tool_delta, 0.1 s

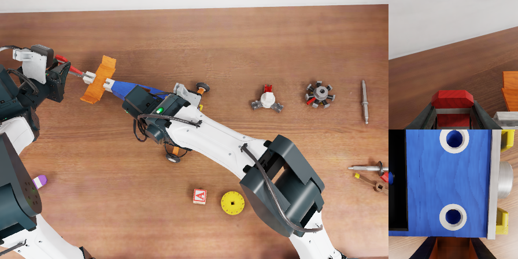R -39 837 314, 11 94 32, 94 1 -35, 25. L -332 770 466, 33 35 88, 94 1 -35, 29. Camera 904, -1 93 36, 100 1 0

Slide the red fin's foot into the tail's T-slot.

R500500500500500500475 L500506500500500500471
